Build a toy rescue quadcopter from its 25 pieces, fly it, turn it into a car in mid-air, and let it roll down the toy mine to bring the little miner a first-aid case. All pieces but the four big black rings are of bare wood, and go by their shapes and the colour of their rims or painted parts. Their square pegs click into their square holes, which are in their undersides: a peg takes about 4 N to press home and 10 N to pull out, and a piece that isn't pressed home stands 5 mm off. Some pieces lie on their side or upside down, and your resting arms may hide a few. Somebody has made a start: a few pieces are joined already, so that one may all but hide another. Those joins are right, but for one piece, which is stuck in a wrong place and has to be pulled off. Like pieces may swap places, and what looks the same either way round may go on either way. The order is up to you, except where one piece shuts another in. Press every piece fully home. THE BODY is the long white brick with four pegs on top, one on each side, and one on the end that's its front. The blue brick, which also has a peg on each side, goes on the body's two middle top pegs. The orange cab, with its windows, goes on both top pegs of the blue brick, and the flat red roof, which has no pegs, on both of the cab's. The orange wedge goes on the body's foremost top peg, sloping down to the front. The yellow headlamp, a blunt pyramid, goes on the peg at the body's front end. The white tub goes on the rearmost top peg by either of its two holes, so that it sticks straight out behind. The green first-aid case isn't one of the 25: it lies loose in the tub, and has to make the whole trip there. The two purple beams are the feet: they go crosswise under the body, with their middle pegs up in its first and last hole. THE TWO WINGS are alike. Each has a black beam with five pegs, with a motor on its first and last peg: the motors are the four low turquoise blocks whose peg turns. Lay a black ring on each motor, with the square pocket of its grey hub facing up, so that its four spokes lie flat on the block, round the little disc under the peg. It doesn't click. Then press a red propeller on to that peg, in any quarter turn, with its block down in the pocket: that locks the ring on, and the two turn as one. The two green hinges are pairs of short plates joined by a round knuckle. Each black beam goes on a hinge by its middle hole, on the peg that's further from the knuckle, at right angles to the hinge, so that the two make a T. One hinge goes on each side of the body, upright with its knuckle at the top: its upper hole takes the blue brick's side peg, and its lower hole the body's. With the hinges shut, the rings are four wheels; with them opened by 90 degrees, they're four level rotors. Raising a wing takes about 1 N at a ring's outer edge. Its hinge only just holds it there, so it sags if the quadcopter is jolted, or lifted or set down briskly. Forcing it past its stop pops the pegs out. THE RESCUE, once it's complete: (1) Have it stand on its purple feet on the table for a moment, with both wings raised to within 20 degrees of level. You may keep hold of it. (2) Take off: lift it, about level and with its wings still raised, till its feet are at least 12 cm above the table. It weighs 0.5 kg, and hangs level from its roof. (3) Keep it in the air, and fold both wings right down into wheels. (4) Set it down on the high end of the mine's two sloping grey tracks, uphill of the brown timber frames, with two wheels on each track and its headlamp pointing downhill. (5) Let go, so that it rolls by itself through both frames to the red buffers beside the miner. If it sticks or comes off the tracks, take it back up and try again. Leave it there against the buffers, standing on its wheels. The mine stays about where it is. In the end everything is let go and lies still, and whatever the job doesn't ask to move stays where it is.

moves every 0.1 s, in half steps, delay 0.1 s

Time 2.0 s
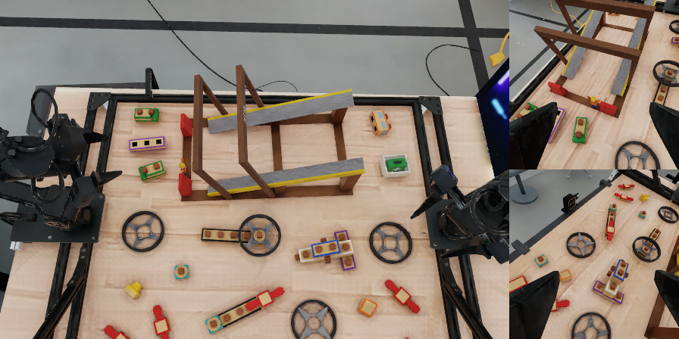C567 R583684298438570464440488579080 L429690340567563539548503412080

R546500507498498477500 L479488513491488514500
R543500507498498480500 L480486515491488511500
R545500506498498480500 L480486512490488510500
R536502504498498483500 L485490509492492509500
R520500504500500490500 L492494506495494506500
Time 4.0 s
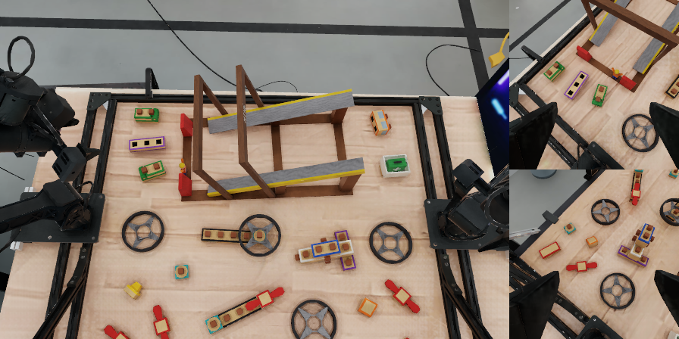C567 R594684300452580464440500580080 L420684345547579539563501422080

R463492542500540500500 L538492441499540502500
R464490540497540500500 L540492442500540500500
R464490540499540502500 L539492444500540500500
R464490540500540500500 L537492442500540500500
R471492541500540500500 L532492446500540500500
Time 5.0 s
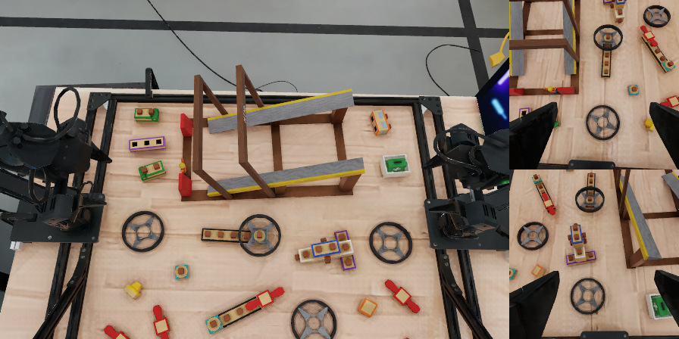C567 R582682321440580502504501600080 L433681320561580500500501400080

R525506552500540500500 L476506460500540500500
R532508555500540500500 L471508460500542500500
R532506552500538500500 L468508466500538500500
R528506541500530500500 L473508470499532502500
R523506532500524500500 L479506478500524500500
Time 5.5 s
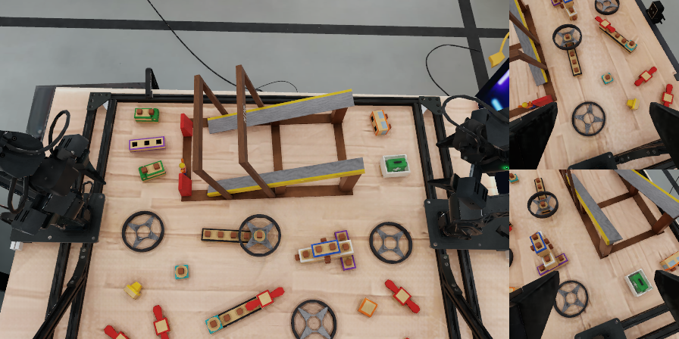C567 R588683335444580523540501592080 L427682310557579479465500406080

R513504519500514500500 L487504487500514500500
R510502513500510500500 L489504488500512500500
R510502516500512500500 L489504488500512500500
R512502517500512500500 L489502488500514500500
R508500512499510502500 L491504492500510500500
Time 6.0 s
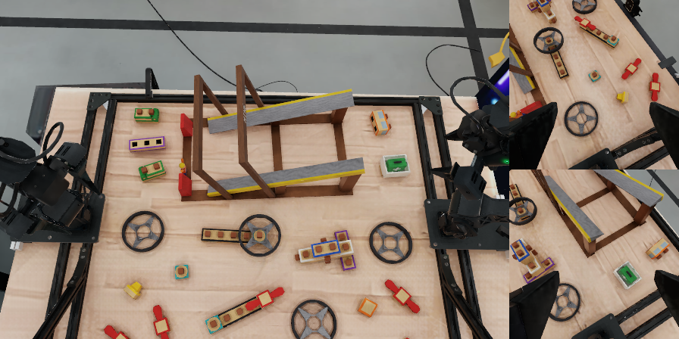C567 R591684339448580530551500586080 L424683306554579472453500412080

R506500508499508502500 L494504495500508500500
R506502508500506500500 L494502492500508500500
R505500509500506500500 L495500493500506500500
R506500508500506500500 L492502494500506500500
R505500507500506500500 L494502495500506500500
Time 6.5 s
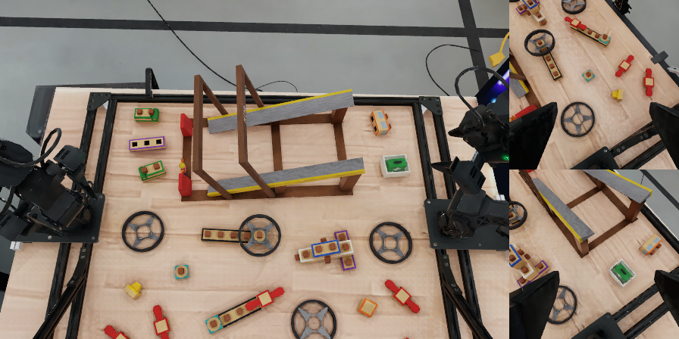C567 R593685342450580533556501583080 L422683304552579468447500415080

R503500505 L495502496
hold
hold
hold
hold
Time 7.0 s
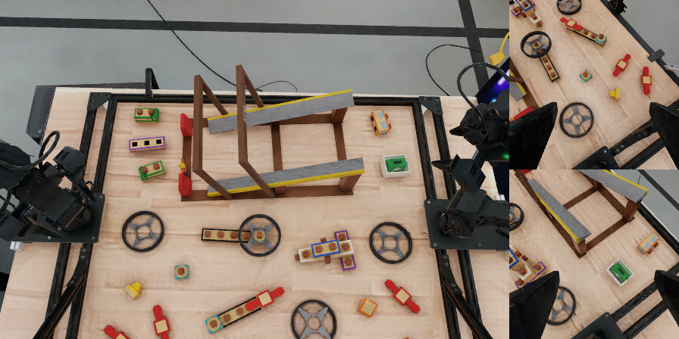C567 R593685342450580534557501582080 L422684304551579467445501416080

hold
hold
L522518489500490503466
L542538478501480506466
L554546472501474506477
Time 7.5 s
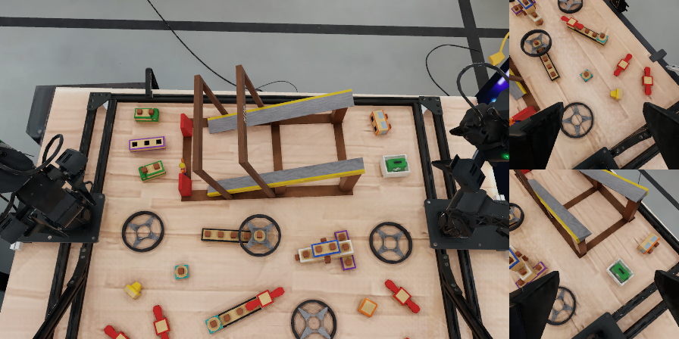C567 R593685342450580534557501582080 L426687302552580470451500413051

L537532481502482504495
L537532481502482504500
L543538476502478504500
L553546471502474504500
L537530481502482501500
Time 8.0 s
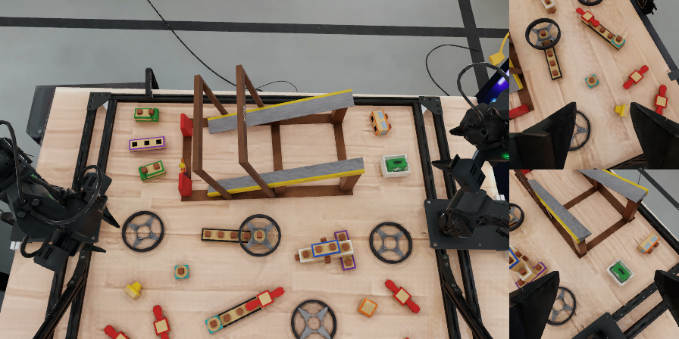C567 R593684342450580534557501582080 L437697296553583482468499405046

L538532482502482501500
L546538476502480501500
L554544472500474500500
L537532481502482501500
L537534481503484500500
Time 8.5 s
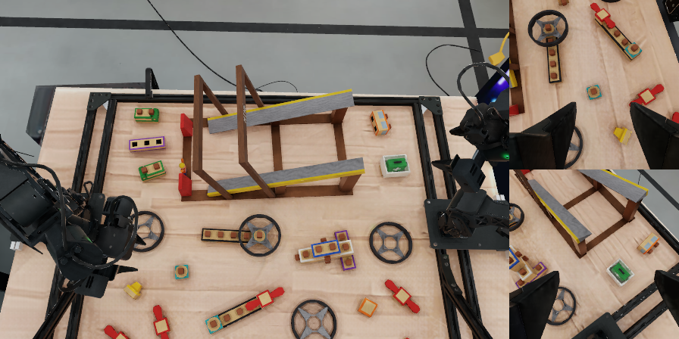C567 R593684342450580534557501582080 L448707290553584493485502401046

L543536476501480498500
L551546472501476498500
L537532481501482498500
L537532481503484497500
L546536476501480496500
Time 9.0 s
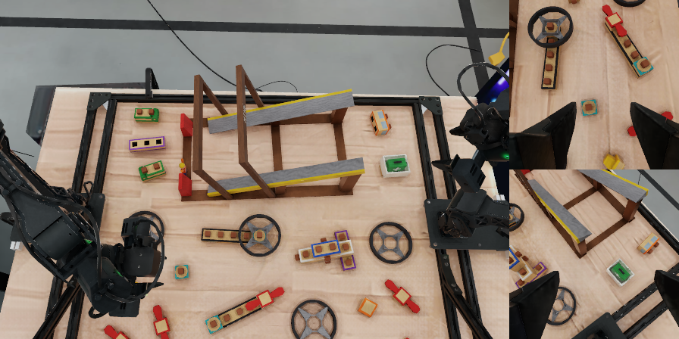C567 R593684342450580534557501582080 L457716285555584504499505400046

L553542471499476494500
L538530479500484497500
L537530481501484496500
L544536474501482493500
L553544471501478493500
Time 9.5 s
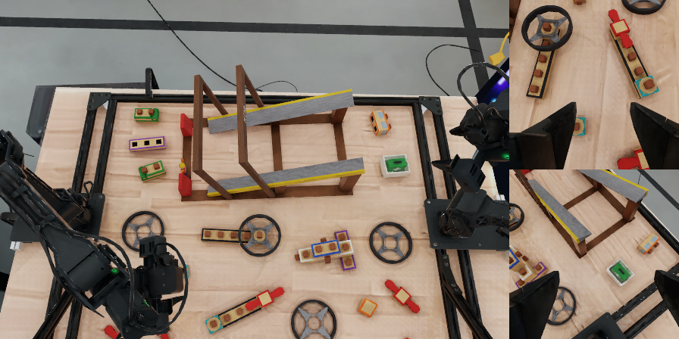C567 R593684342450580534557501582080 L468726280557581514517506402046

L538530479499484494500
L537530481501484493500
L545538477502482491500
L551542472500480490500
L536530478498486493500
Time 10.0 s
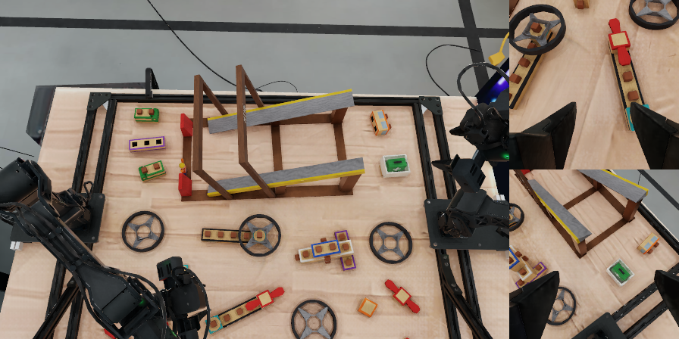C567 R593684342450580534557501582080 L478734275559577523530505405046

L531524484498488493500
L528522485501490493500
L527522486501490493500
L522518489499492494500
L518514491500494497500
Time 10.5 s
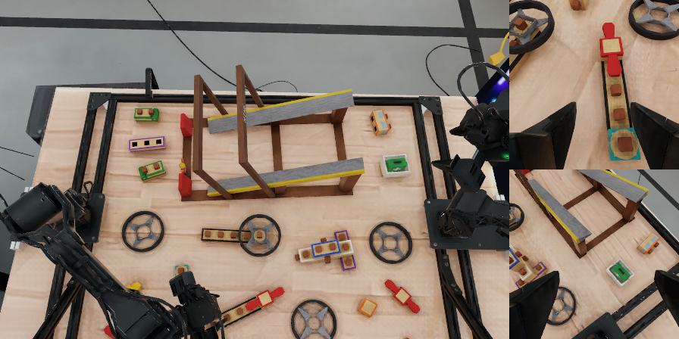C567 R593684342450580534557501582080 L485741271561574529540503408046

L515510491500496497500
L514508493500496497500
L509508495500496497500
L508508496
L507506495500496497500
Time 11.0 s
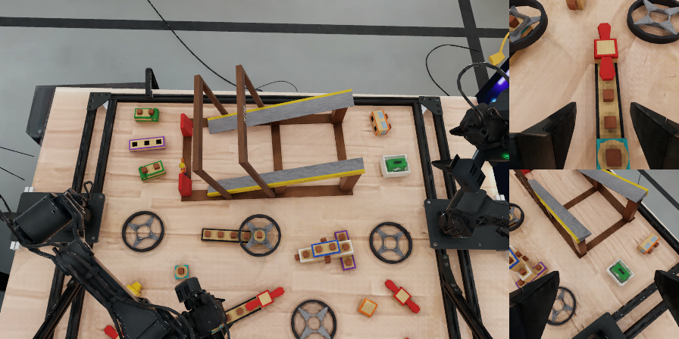C567 R593684342450580534557501582080 L488744269561573531542503409046

L507506495
L509504495
L504504498
hold
hold
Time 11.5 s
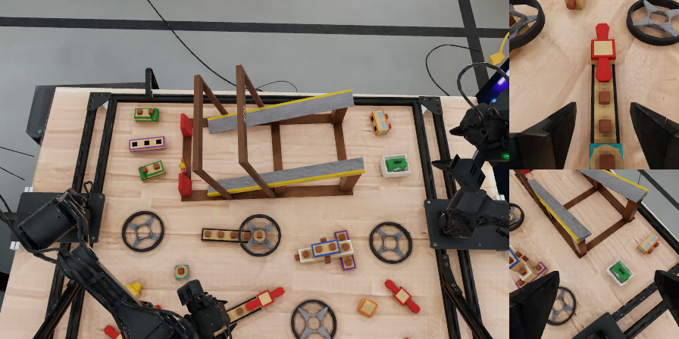C567 R593684342450580534557501582080 L489745269562572532544502410046

hold
hold
R478516482500492503466 L510510503
R457530467500484503466 L518516507
R448538459500482503477 L522520508498498499500
R471522479502490501495 L512512505
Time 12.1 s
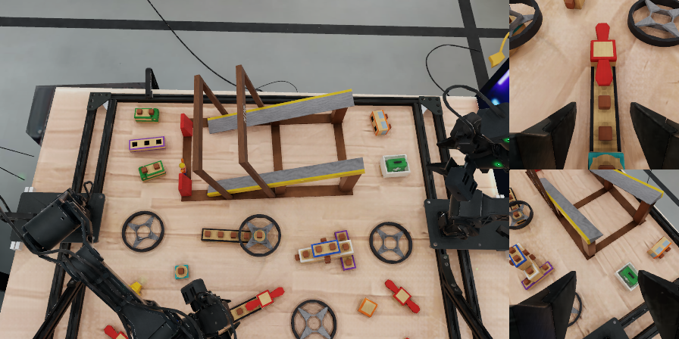C567 R587689337446579529549502587047 L492747270562572532544502410046

R469524477502490501500 L512512505
R459530468502484501500 L516516506
R449540458502480501500 L521520509
R469522477502490501500 L512512505
R471522476500488503500 L513512506500500497500
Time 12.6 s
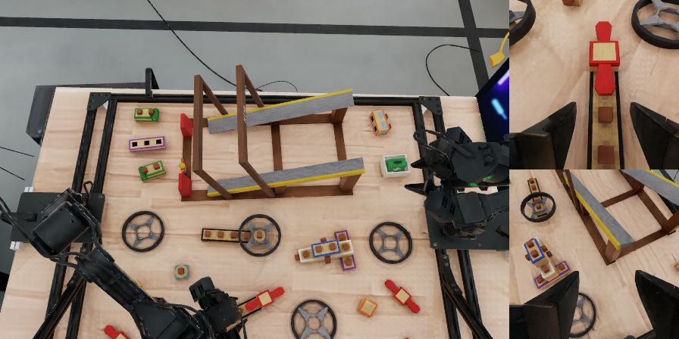C567 R578696330442578523538501593047 L495751272562572533545502411046

R459530468500484503500 L516516506
R448538459502480501500 L519522508
R468522476502488501500 L513512506
R469524475500488503500 L515512504
R458530466500484503500 L518516507
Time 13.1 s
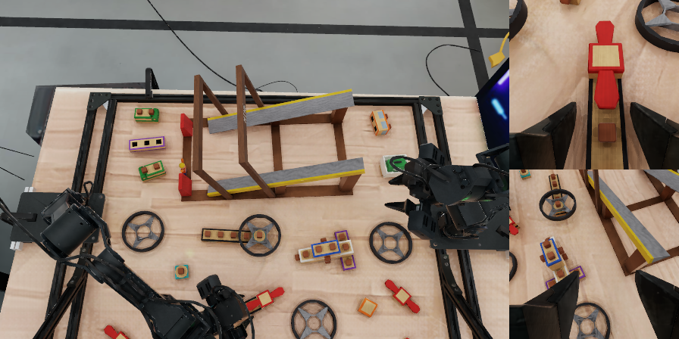C567 R569702323439577517528500596047 L499754273562571532545501411046

R449540458500480503500 L522518508
R468526476500488500500 L513510503
R469526475500486500500 L506504499
R457528467500482503500
R449536458500480503500
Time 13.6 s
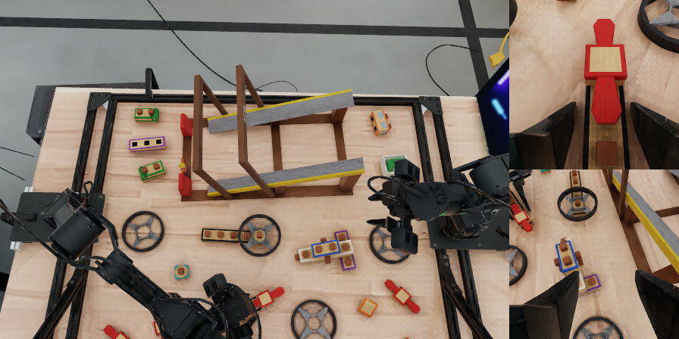C567 R558710315435575508513501599047 L501757274562571532545501411046

R469524475502488501500
R471526476502488501500 L500500500498500499466
R459528468500484503500 L500500500498500499466
R448538459500480503500 L499500502500500500478
R468522473499486502500 L500500500500500500482
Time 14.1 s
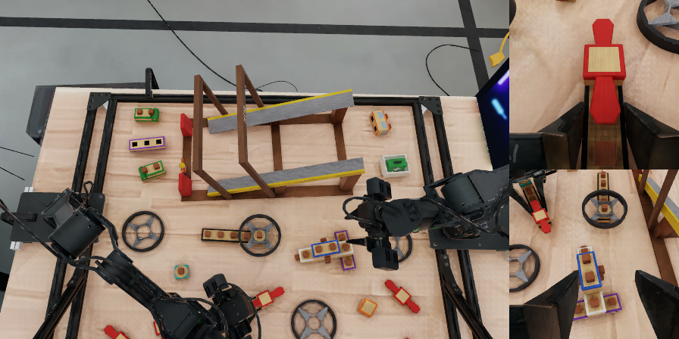C567 R549718307434575501501500600047 L501757274563571532545500411031

R471524476500488500500 L500500500500500500482
R458530466500484503500 L500498500498500499482
R448536457499480504500
R469522475500486503500
R469524477502488501500
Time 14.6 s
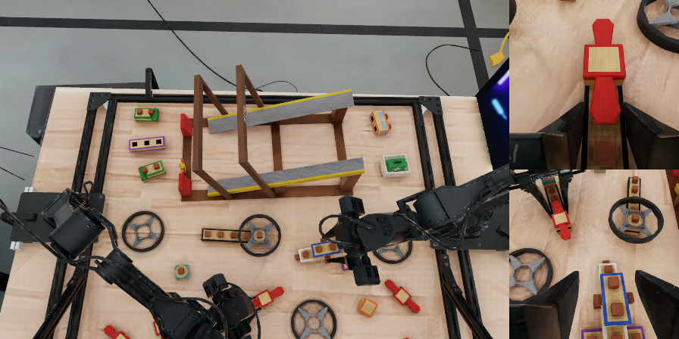C567 R540725299433574491487500599047 L501757274563571532545500411031

R459532468500484503500
R449536461500480503500
R469522475499486502500
R469522475499488502500
R457528467499484502500
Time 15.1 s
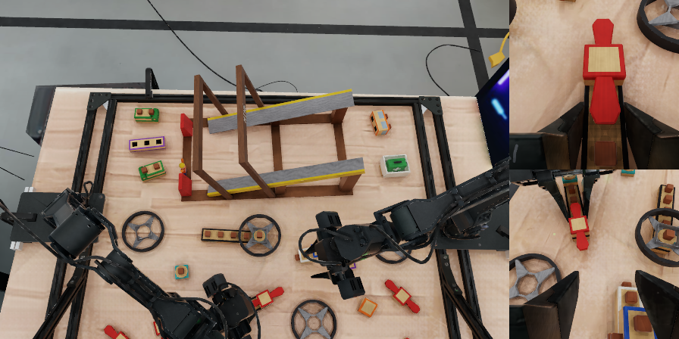C567 R531733292434573483475500597047 L501757274563571532545500411031

R454534462500482503500
R468520473500488503500
R475518480499490502500
R474516478499490502500
R475516480499490502500
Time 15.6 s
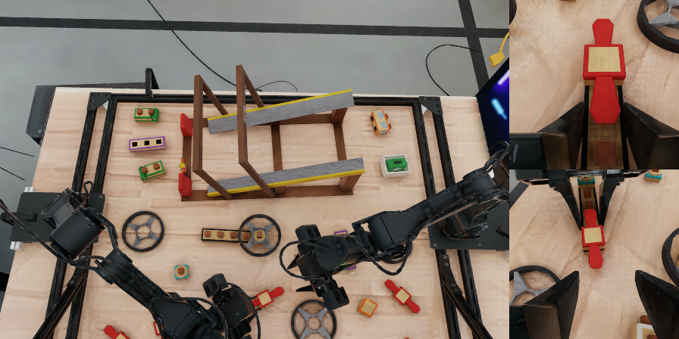C567 R522739285436572474463501593047 L501757274563571532545500411031

R480512486499492502500
R483510489499494502500
R488508490502496501500
R491508492500496500500
R491506495
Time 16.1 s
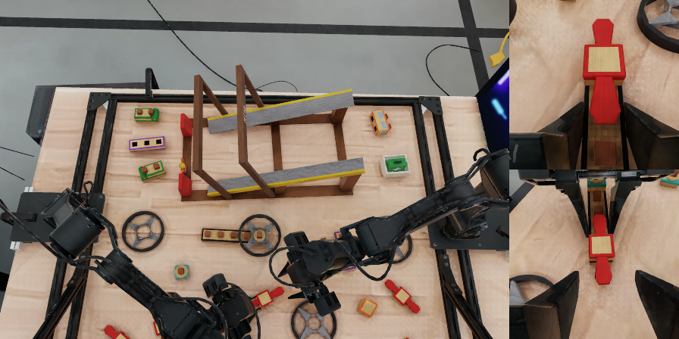C567 R519742282437572471459501591047 L501757274563571532545500411031

R491504495500496500500
R492502494
R491504495
R494506495500498500500
R495502496
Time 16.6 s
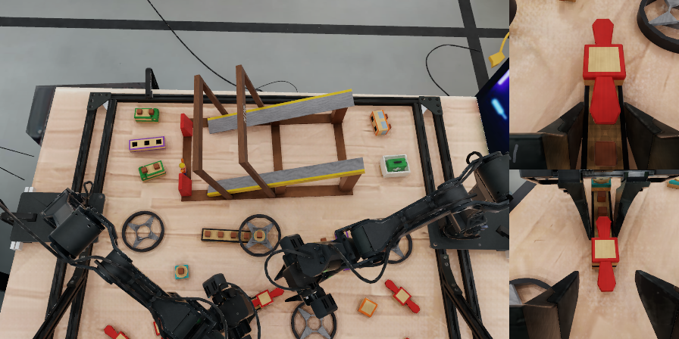C567 R517743281437572469457501590047 L501757274563571532545500411031

hold
hold
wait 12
R487512497
R475520492499500502500
R475524492
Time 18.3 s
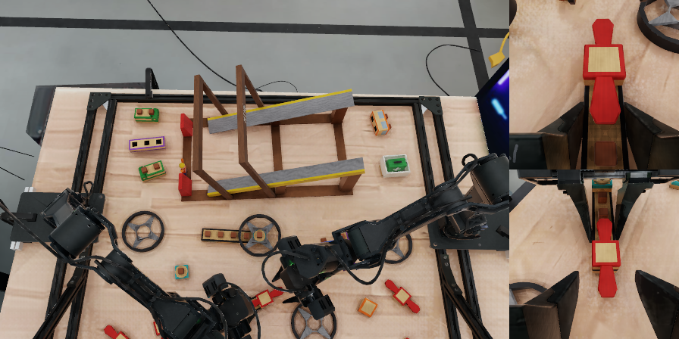C567 R514746280437572469456501590047 L501757274563571532545500411031

R478520495499500502500
R485514496
R491510495
R493510496
R493510496
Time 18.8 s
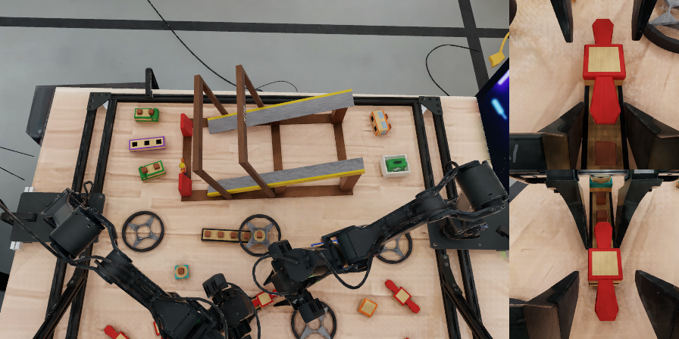C567 R511749279437571468456501590047 L501757274563571532545500411031

R493508496
R493508496
R494506495
R494510498
R496506499
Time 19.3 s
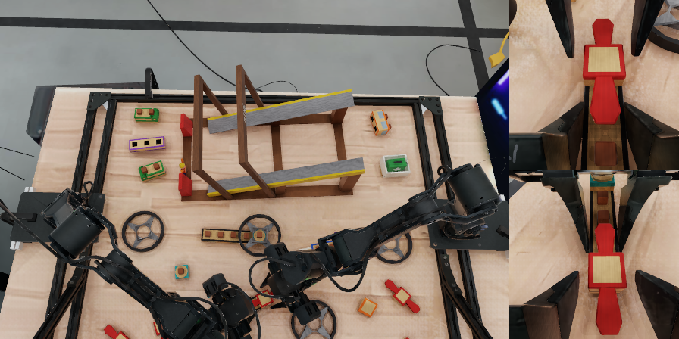C567 R509751277437571468456501590047 L501757274563571532545500411031

hold
R500500500500500500466
R498500499499500502466
R502502501500500500478
R503502500500500500484
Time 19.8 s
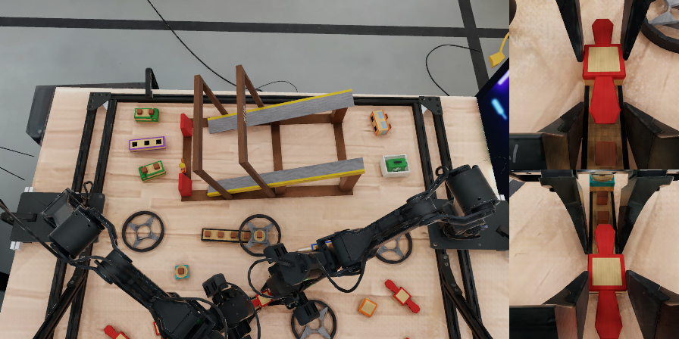C567 R509751277437570468456501590030 L501757274563571532545500411031

R500500497500500500484
R501502498500500500484
hold
hold
hold
hold
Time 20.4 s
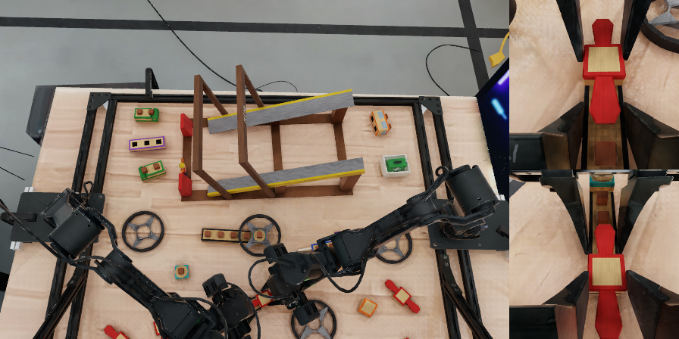C567 R509751277436570468456500590030 L501757274563571531545500411031

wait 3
R499498502 L497508500
R496492499 L495514503
R494488498 L492518504
R494484498 L489522504
R491480498 L488526505
R488476495 L486528507
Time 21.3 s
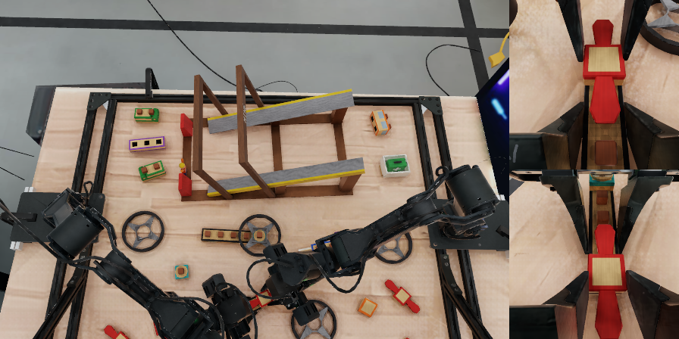C567 R509751278438572469456501590030 L501757274566569531545498411031

R488474495 L488526505
R488472495 L489522507502500507490
R487476494 L491522505502500507490
R488480495 L491522505502502507490
R487478497 L491520505
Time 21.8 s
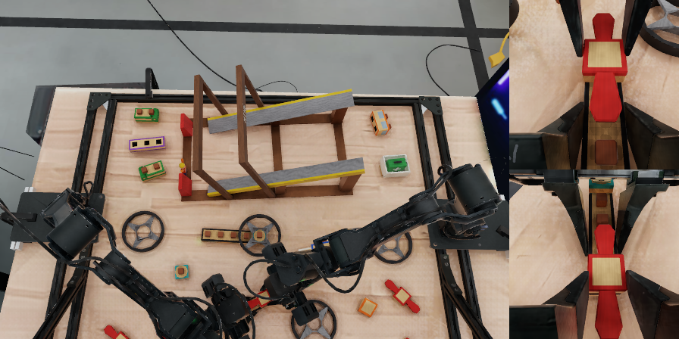C567 R508749278439573470456501590030 L501757274566568532545498411031

R487474494 L492522506
R485472496 L492522506
R485470496498500506490 L491520505
R485474493498498506490 L491520505
R498494499 L491522505
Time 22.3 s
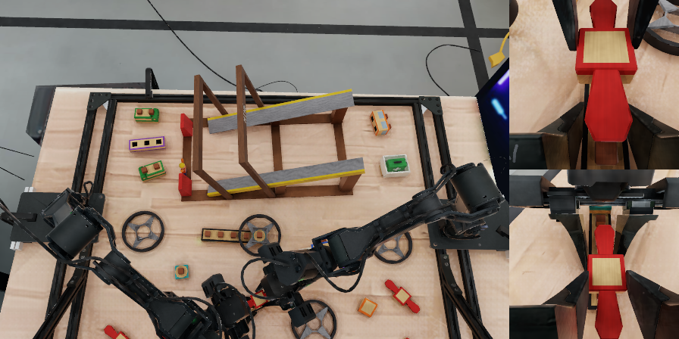C567 R506744276437571468456501590030 L501757274566568531544498410031

L491522505
R497496500 L491522505
R496496502 L491522505
R497496500 L492522506
L492520506
L491522505
L489522507501500506490
L489522507
L489522507502500507490
L492522506502500507490
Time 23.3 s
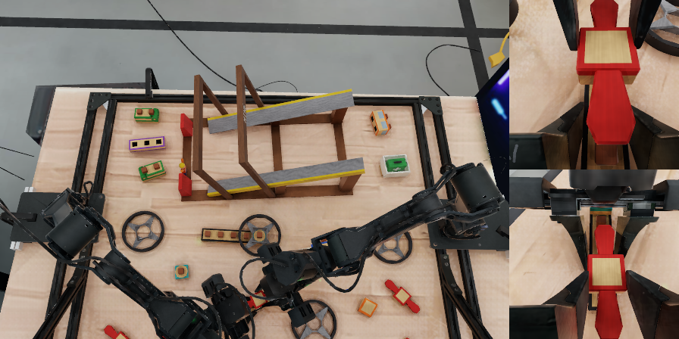C567 R505744276437571468456501590030 L501757274567568531544497410031

L489524507502500507490
L491522505502500507490
L491522505502500507490
L492522506501500506490
L491520505
L491520505
L491520505502500507490
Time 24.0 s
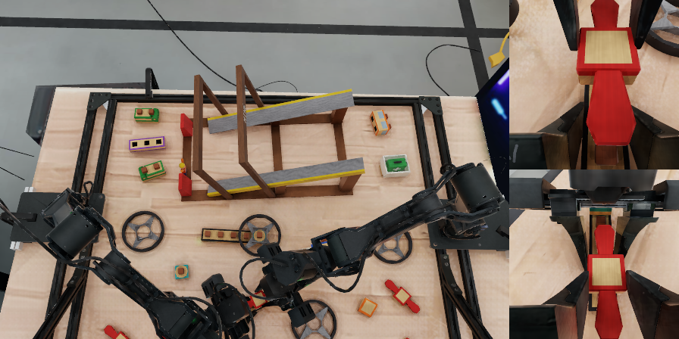C567 R505744276437571468456501590030 L501757274567568531545497411031

L491522505502500507490
L492520504
L492522506501500506490
L492520506501500506490
L492520504502502507490
L491522505502502507490
R512496507 L495512503502500507490
R525490510 L500500500
R523490538500512500490 L503498500
R513492563500522500490 L503496500
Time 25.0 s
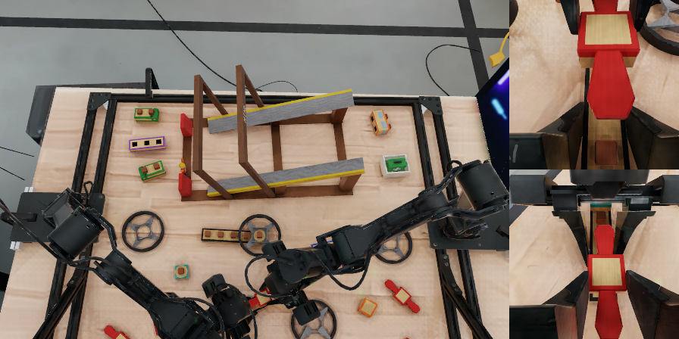C567 R508743278437571468456501590030 L501757274565569532545499411031

R509496564500522500490 L503494500
R506494565500522500490
R507494570500524500490
R507494570498524499490
R507494570500524500490 L500502497500502500514
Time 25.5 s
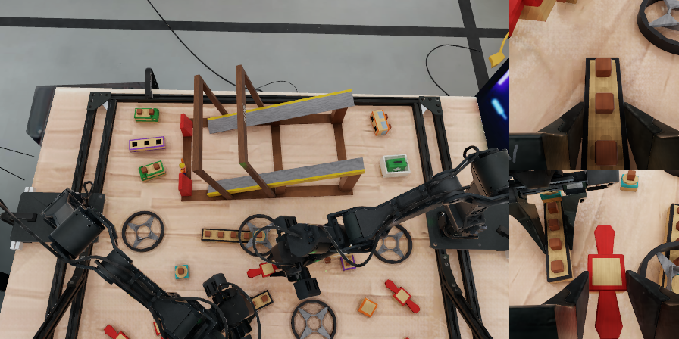C567 R510741295432571481474501597030 L501757274563571532545501411031

R508496572500526500490
R507498573500526500490
R507494573499526502490 L493494496500500500493
R507492573499526502490 L487486494500500500491
R508496572500524500490 L485484493500500500494
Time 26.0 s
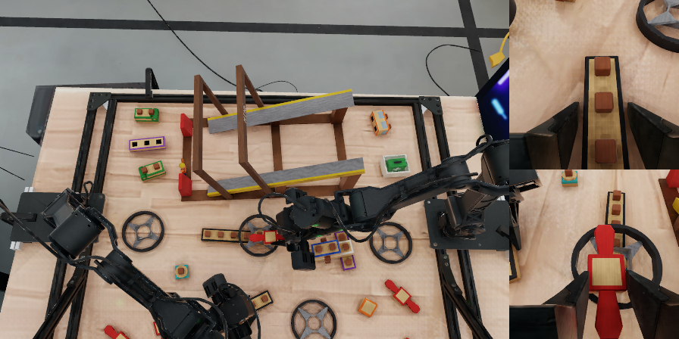C567 R512740314429571498498501600030 L500756273563571532544501410036

R504498542500514500490 L476472488
R500498513 L469466487
R500498497 L469466485
L481482492
L485486496
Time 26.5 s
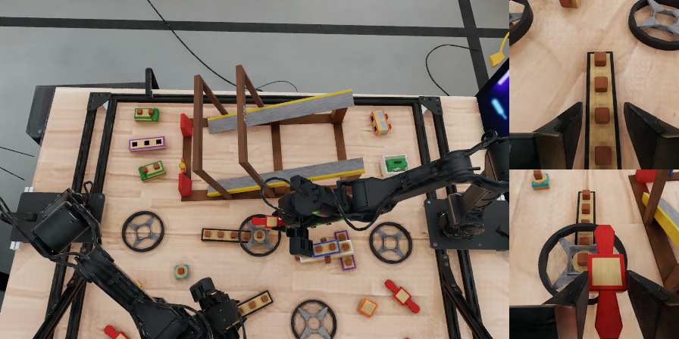C567 R513740319430571502504501600030 L494750270563571532544501410036

L487484494
L485482493
L487484494
L491488495
L493490496
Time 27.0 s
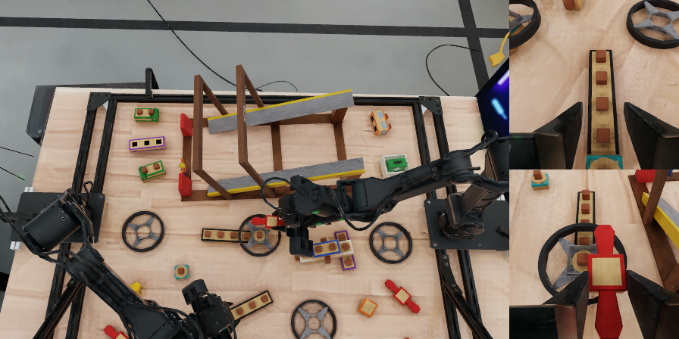C567 R513740319430571502504501600030 L491746269563571532544501410036

L494492498
L494492498
L494490495
L494492495
L497494497
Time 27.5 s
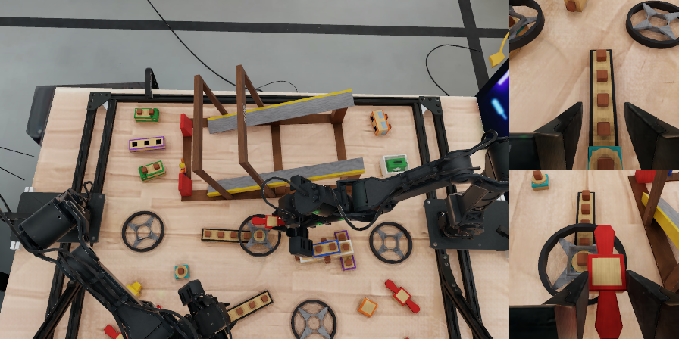C567 R513739319429571502505501600031 L489744268563571532544501410036

hold
hold
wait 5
R488506490
R477510484
R476510482
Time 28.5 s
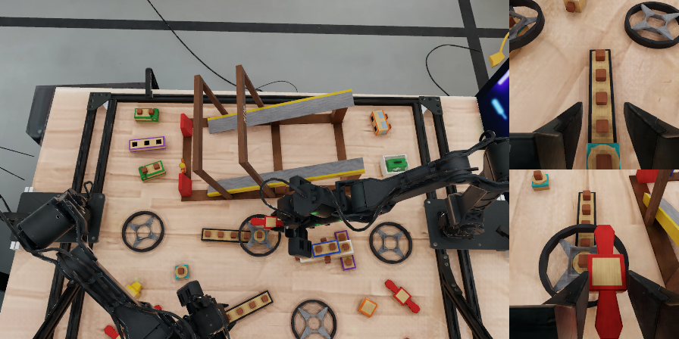C567 R511741318429571502504501600031 L489744268563571532544501410036

R486506491
R489508494
R489508494
R486504491
R488504493
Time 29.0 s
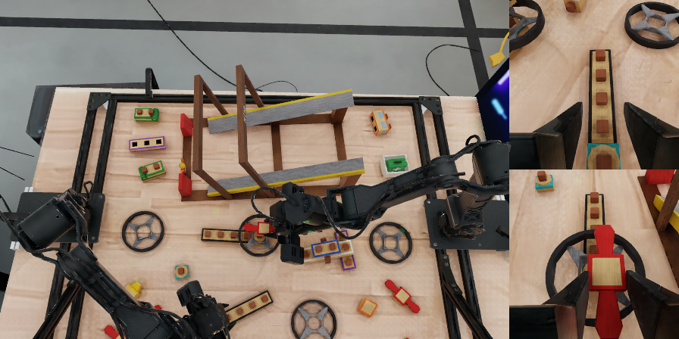C567 R508742315429571502504501600031 L489744268563571532544501410036

R491506495
R492504494
R492504494
R493504496500498500490
R495504496
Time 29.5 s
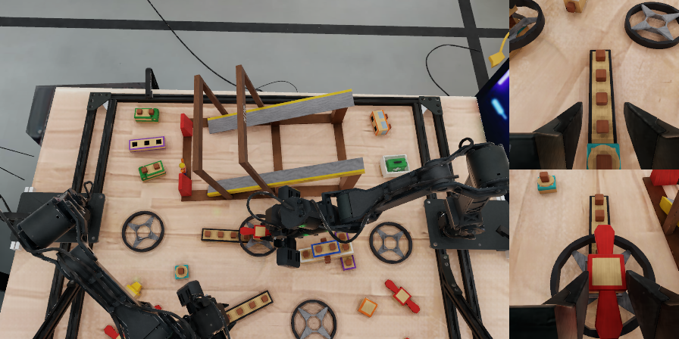C567 R506743314429571502504501600031 L489744268563571532544501410036

hold
hold
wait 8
R502506501
R503510500
R504508498
